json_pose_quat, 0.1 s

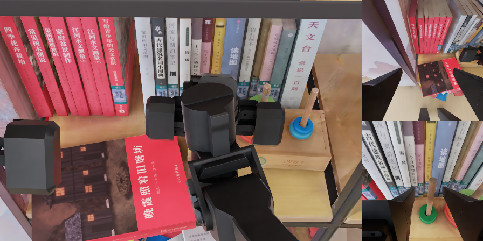R 533 -71 117, 93 -5 -36, -6 -100 0, 47. L 359 176 269, 75 0 -66, -1 -100 -2, 86. Camera 105 -26 650, 58 1 -81, 1 -100 0
{"right": {"position": [0.533, -0.071, 0.117], "rotation": [0.017, 0.823, -0.023, 0.567], "gripper": 0.047}, "left": {"position": [0.359, 0.176, 0.269], "rotation": [0.004, -0.910, 0.009, -0.414], "gripper": 0.086}}

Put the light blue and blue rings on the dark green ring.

{"right": {"position": [0.533, -0.071, 0.134], "rotation": [0.017, 0.822, -0.023, 0.568], "gripper": 0.049}, "left": {"position": [0.359, 0.176, 0.268]}}
